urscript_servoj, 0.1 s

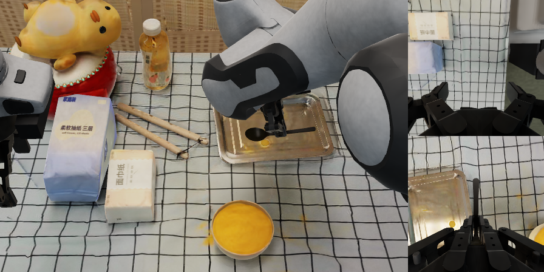R joints 5 15 8 -123 -25 130 83, 543 -178 138, -1 -30 -95, -99 11 -3, 8. L joints -1 -41 -1 -154 -1 113 44, 328 239 300, -1 0 -100, -100 1 1, 85. Camera -92 -12 884, 64 -2 -77, -3 -100 0
servoj([0.0939, 0.2579, 0.1474, -2.1392, -0.4440, 2.2616, 1.4400]) # right
rq_move(231) # right
servoj([-0.0090, -0.7089, -0.0151, -2.6820, -0.0126, 1.9635, 0.7710]) # left
rq_move(0) # left

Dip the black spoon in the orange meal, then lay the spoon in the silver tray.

servoj([0.0279, 0.3832, 0.1585, -2.0018, -0.3309, 2.3031, 1.2915]) # right
rq_move(255) # right
